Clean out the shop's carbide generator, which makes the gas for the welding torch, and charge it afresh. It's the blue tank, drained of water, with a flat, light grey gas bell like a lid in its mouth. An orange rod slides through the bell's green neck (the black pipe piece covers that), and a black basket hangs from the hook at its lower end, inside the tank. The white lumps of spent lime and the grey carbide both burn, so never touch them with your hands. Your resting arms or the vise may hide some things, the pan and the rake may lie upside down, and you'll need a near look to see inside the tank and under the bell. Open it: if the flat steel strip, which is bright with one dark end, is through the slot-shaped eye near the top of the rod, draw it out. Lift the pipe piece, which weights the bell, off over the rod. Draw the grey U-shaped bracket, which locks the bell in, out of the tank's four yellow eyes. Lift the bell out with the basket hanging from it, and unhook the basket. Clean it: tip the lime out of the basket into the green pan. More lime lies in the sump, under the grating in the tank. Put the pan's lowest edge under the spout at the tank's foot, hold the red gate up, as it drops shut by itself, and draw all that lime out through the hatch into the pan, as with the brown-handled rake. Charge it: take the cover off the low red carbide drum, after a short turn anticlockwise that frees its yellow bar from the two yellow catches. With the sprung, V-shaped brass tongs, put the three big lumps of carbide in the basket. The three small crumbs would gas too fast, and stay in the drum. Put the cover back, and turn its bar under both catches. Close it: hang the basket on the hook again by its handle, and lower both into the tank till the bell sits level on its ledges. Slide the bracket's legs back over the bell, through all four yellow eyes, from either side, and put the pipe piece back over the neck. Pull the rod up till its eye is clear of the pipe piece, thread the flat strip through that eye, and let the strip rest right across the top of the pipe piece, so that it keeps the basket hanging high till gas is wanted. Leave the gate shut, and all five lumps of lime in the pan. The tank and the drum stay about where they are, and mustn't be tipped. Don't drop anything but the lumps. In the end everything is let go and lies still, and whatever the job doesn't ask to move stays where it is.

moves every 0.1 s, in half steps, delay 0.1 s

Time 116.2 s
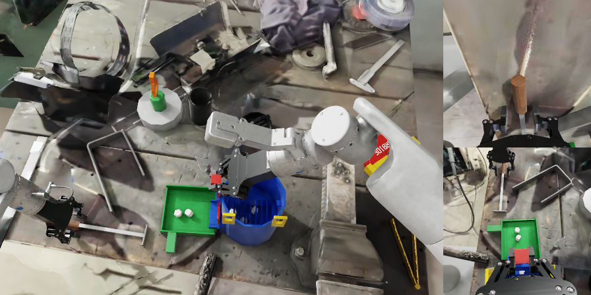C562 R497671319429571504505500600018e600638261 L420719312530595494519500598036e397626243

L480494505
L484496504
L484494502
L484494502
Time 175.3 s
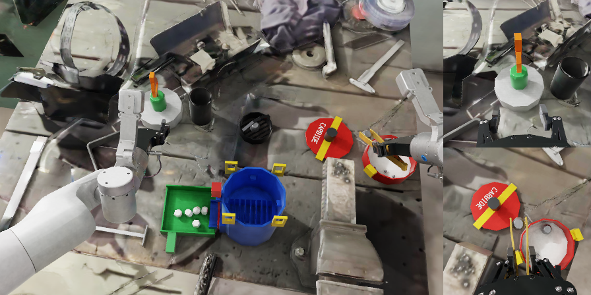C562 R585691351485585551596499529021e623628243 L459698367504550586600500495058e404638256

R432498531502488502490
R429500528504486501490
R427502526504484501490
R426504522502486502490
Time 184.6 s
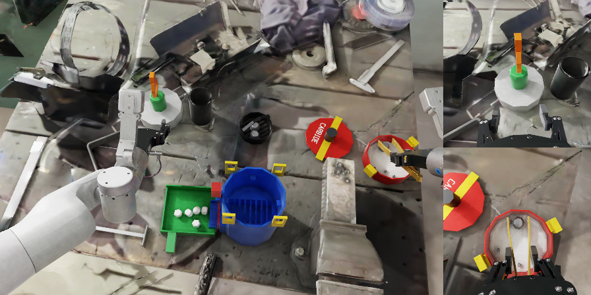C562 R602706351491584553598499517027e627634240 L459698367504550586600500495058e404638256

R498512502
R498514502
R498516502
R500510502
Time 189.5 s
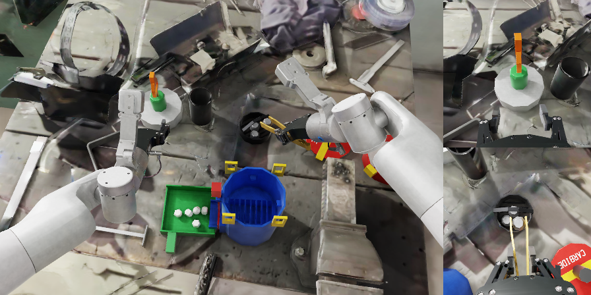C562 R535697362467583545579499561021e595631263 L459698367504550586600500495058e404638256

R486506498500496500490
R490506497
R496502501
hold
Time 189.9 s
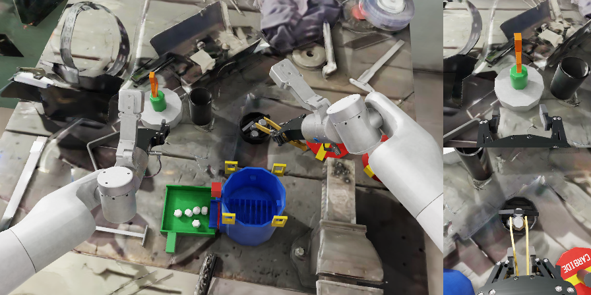C562 R532697362466583544578499562021e594631263 L459698367504550586600500495058e404638256

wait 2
R503514506
R505522507
R507524505
R504512503
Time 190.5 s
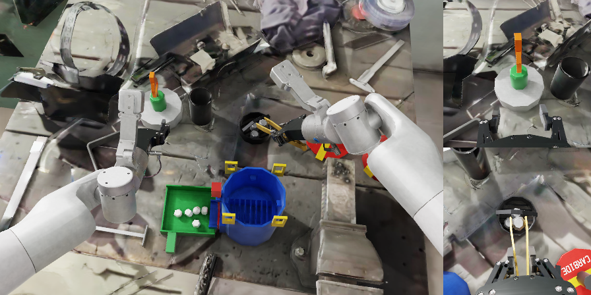C562 R533700363466583545578499562021e593632264 L459698367504550586600500495058e404638256

R503510504
R503512504
R504514503
R504514503
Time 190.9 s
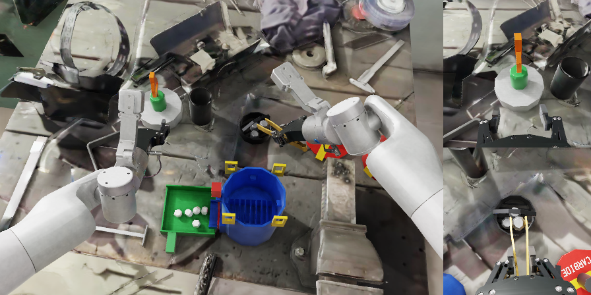C562 R534702363466583544578499562021e592633264 L459698367504550586600500495058e404638256

R503514506
R503510504
R500506500500500500514
R500502500500500500506
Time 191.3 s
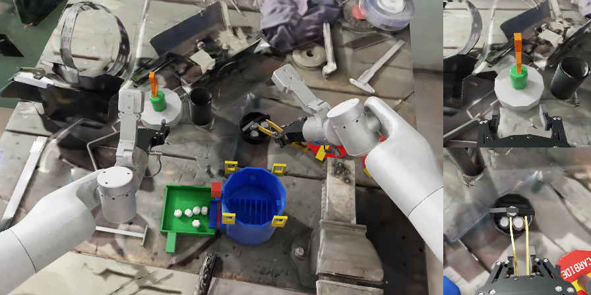C562 R535704364466583544578499562022e592634264 L459698367504550586600500495058e404638256

hold
R500500500500500502495
R500500500500500502495
R500500500500500500495
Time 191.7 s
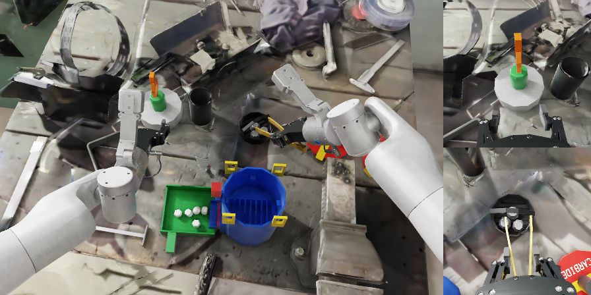C562 R535704364465583545578499563031e592634264 L459698367504550586600500495058e404638256

R500500500500500500506
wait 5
R515462494500504500500
R533424488
R556426498502510500500
R571456505502516500500
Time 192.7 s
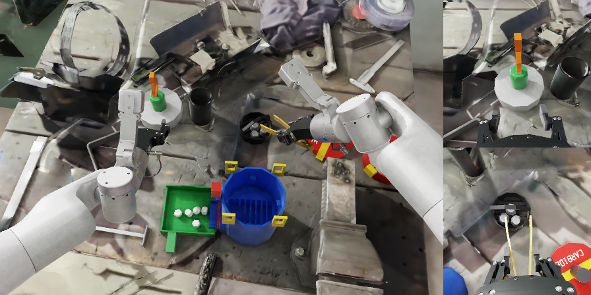C562 R538696363466583545580499561031e596631262 L459698367504550586600500495058e404638256

R573478504500518500500
R575482502502518500500
R574482498502518500500
R574486496502518502500
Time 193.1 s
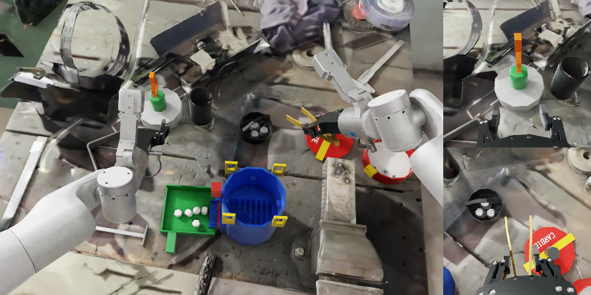C562 R553692363472582549586499550031e605628258 L459698367504550586600500495058e404638256

R573488490504520501500
R574492482504522501500
R572496478504520501500
R571502472506520503500
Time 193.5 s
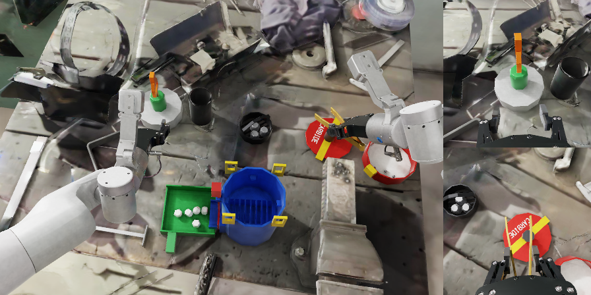C562 R567689360479581555593498538031e614629252 L459698367504550586600500495058e404638256

R568504467506522503500
R568506463506522503500
R561508459508520503500e553530444
R561510455510520503500e552532438
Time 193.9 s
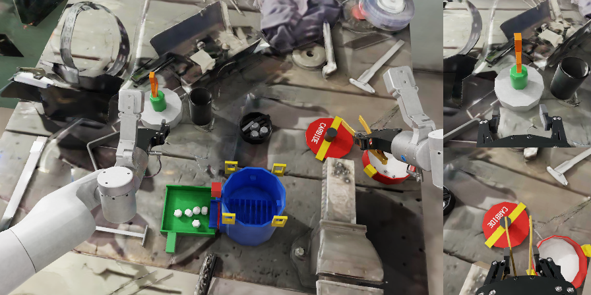C562 R580690354487577562597498523031e625632242 L459698367504550586600500495058e404638256

R558516452508518503500
R549518443510514503500
R540518438512512502500
R536522435512512502500
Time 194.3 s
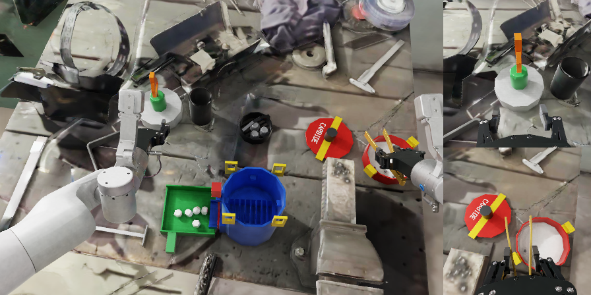C562 R590692344493571570599499512031e634636229 L459698367504550586600500495058e404638256

R527524432514510502500
R519528429514506502500
R512530428514504500500
R512530426514502500500
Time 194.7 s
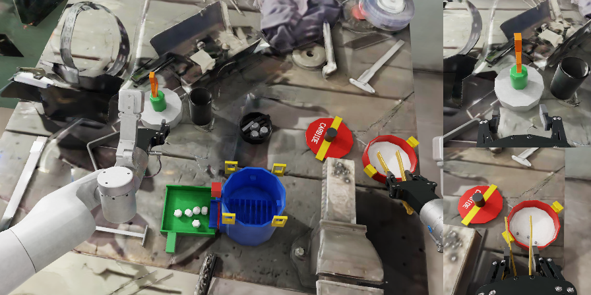C562 R594695332496563578600499506031e640639214 L459698367504550586600500495058e404638256

R508530424514502502500e513514419
R510530426512504502500
R508550438512502502500
R506560455510502501500
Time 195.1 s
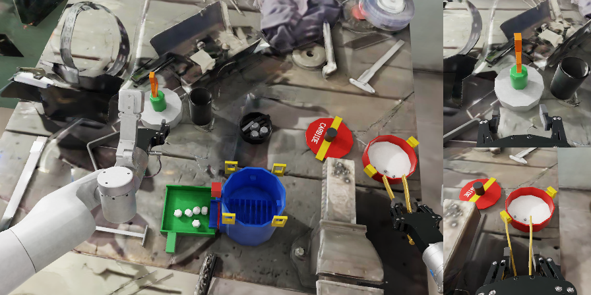C562 R596700319496552585600499505031e643641200 L459698367504550586600500495058e404638256

R501556466504502501500
R500544482
R501540494502500500500
R502536498
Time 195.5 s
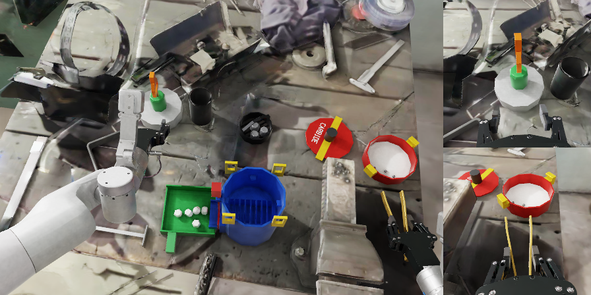C562 R596709314497548588600500504031e643643198 L459698367504550586600500495058e404638256

R500532498502500502500
R498524498
R497518496
R498514498
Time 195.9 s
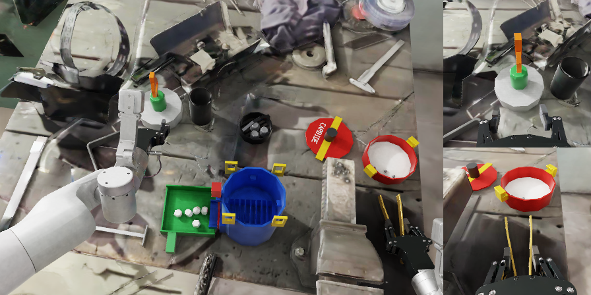C562 R596714313497547588600500504031e642644200 L459698367504550586600500495058e404638256

R500514500
R500516500
R500516500
R498512500
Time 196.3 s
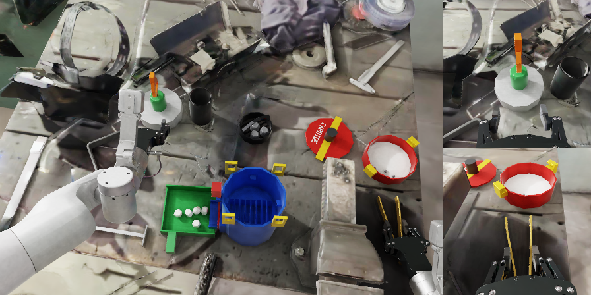C562 R597717313497547588600500504031e642645201 L459698367504550586600500495058e404638256

R498506498500500500514
R498502500502500500514
R498502500500500500509
R500504498
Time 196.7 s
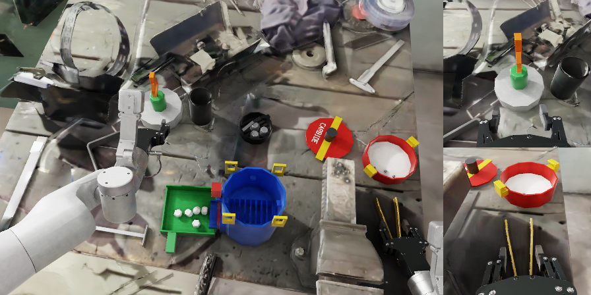C562 R596718314496546589600500504043e642645201 L459698367504550586600500495058e404638256

R502504498
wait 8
R505458507
R508414517
R503400552494496499505
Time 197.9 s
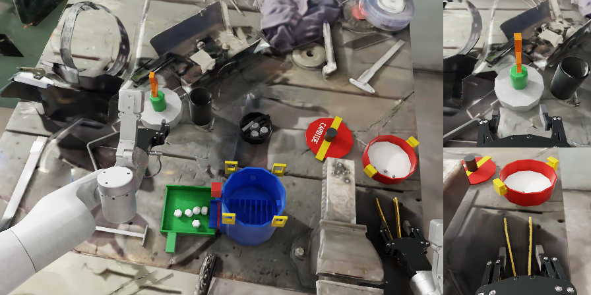C562 R597715314497548587600500504044e642644201 L459698367504550586600500495058e404638256

R496420577485490496505
R490438588485488496500
R485458585486490498500
R484472577484492498500
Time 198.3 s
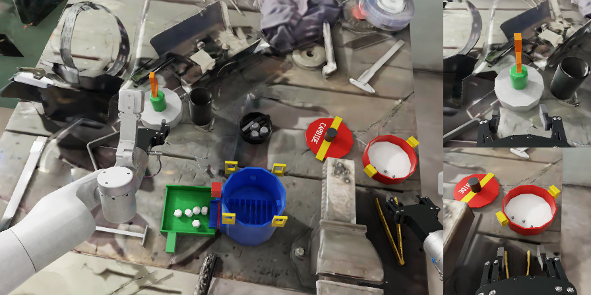C562 R597703326493559580600499509048e642642207 L459698367504550586600500495058e404638256

R480474575484490498500e478510580
R476476576484490498500e471510583
R473486572484492500500
R463492568486490498500
